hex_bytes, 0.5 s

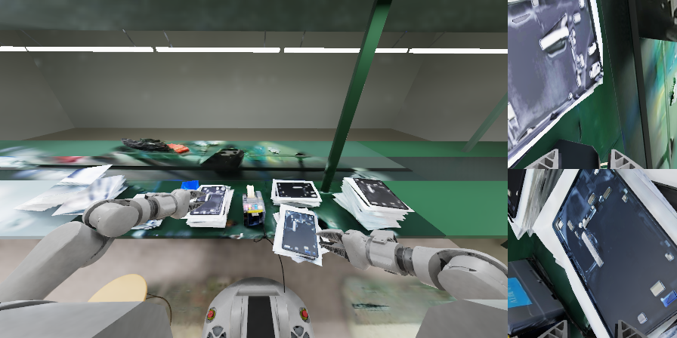R 262 509 346, -40 64 66, 33 77 -55, 29. L -235 445 501, 30 53 79, 19 -85 50, 29. Base. Camera 672, 0 50 87, 100 0 0

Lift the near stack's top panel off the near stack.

83689E81F8CB7BB7C9C106897E083A76279E843C0C800800800
